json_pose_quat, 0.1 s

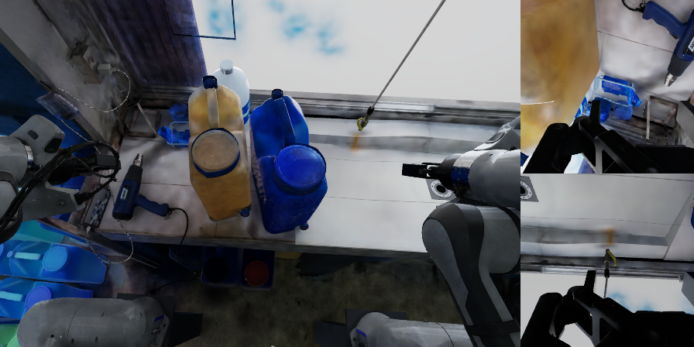R 382 -369 439, 50 -2 -86, -1 100 -3, 89. L 340 403 420, 41 -20 -89, -14 95 -27, 80. Camera 57 7 1034, 44 2 -90, 6 -100 1
{"right": {"position": [0.382, -0.369, 0.439], "rotation": [0.260, -0.011, 0.966, -0.012], "gripper": 0.089}, "left": {"position": [0.340, 0.403, 0.420], "rotation": [0.198, -0.096, 0.968, -0.121], "gripper": 0.080}}

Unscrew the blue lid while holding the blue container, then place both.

{"right": {"position": [0.402, -0.324, 0.466], "rotation": [0.247, -0.008, 0.969, -0.003]}, "left": {"position": [0.342, 0.381, 0.448], "rotation": [0.153, -0.141, 0.959, -0.191], "gripper": 0.070}}
